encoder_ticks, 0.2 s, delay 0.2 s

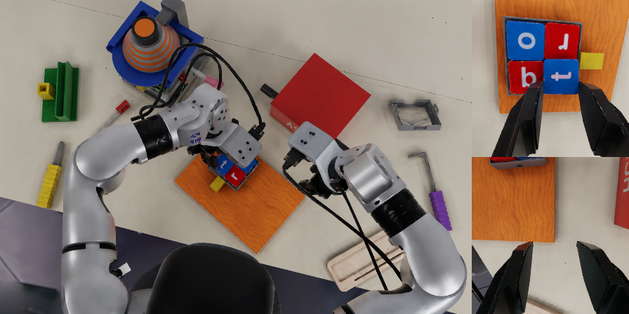R joints -92 -67 74 -5 66 68 39, 268 -117 86, 0 35 -94, 86 -48 -18, 39. L joints -89 37 -80 22 -18 22 -74, 278 44 50, -28 -18 -94, -89 42 18, 29. Camera 85 -28 911, 23 5 -97, 21 -98 0
996,1289,2894,1990,2802,2821,2489,39,1040,2465,1138,2294,1844,2297,1211,29

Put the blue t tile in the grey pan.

996,1289,2894,1990,2802,2821,2489,39,1038,2450,1138,2313,1845,2296,1209,18
